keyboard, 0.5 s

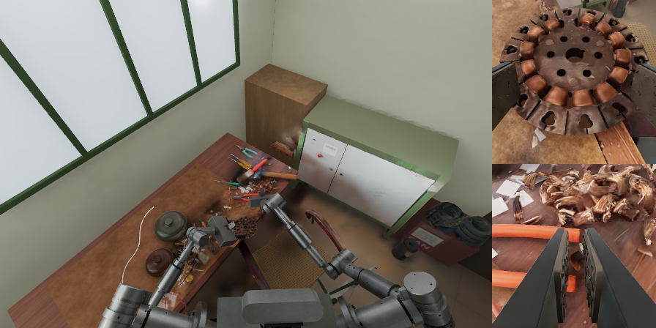R 64 1191 763, -5 71 70, 100 -1 8, 9. L -61 1183 551, 66 66 36, 48 0 -88, 78. Camera 1222, -2 76 65, 100 2 0

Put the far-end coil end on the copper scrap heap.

R> r15 s2 x6
